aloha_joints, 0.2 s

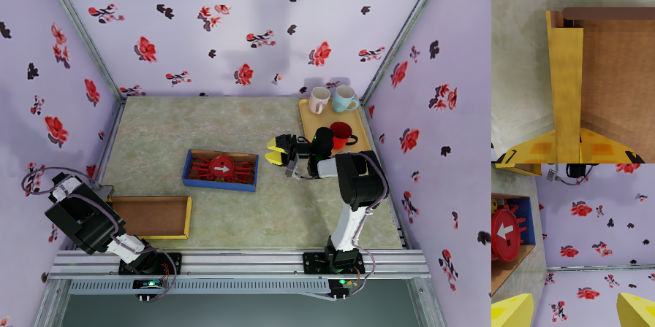R joints 8 109 45 65 -83 -87, 337 -92 173, -2 100 0, 2 0 100, 57. L joints 50 87 47 -50 0 50, 147 480 23, -1 -1 -100, 1 -100 1, 8. Camera -174 2 949, 51 -1 -86, -1 -100 1
[0.876, 1.520, 0.821, -0.881, 0.000, 0.866, 0.09, 0.134, 1.900, 0.794, 1.139, -1.455, -1.526, 0.62]

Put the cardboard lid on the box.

[0.819, 1.477, 1.036, -1.126, 0.007, 0.807, 0.00, 0.134, 1.900, 0.794, 1.139, -1.455, -1.526, 0.63]
